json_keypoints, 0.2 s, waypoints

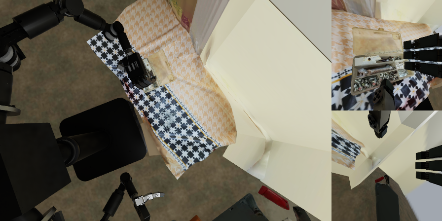R 344 -468 196, 92 0 -39, -1 100 -3, 114, tips -112 -40 144, -161 -174 131, -136 -196 131, -109 -214 123. L 477 270 84, 35 12 -93, 57 -81 11, 63, tips -111 59 136, -123 131 135, -98 150 135, -73 167 129. Camera 519 -35 1200, 2 4 -100, 93 -37 0
{"right": {"points": [233.1, -468.0, 241.8, 344.4, -535.4, 197.5, 343.3, -401.5, 193.6], "thumb": [-111.7, -40.4, 144.2], "index": [-161.4, -173.5, 130.6], "middle": [-136.3, -195.7, 130.5], "ring": [-109.2, -214.0, 122.9]}, "left": {"points": [436.0, 256.1, 195.6, 501.3, 236.5, 88.4, 453.5, 304.2, 79.3], "thumb": [-111.2, 58.7, 135.6], "index": [-123.5, 130.9, 134.7], "middle": [-98.5, 150.0, 134.5], "ring": [-72.9, 167.2, 128.7]}}

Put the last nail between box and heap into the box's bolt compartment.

{"right": {"points": [233.2, -467.8, 241.9, 344.4, -535.4, 197.7, 343.4, -401.4, 193.5], "index": [-160.7, -172.7, 131.0], "middle": [-135.7, -195.0, 130.9], "ring": [-109.0, -213.8, 123.0]}, "left": {"points": [435.9, 251.9, 196.6, 500.5, 233.0, 89.0, 453.3, 300.1, 80.5], "thumb": [-111.0, 59.2, 135.2], "index": [-123.3, 130.7, 134.6], "middle": [-98.5, 150.1, 134.5]}}
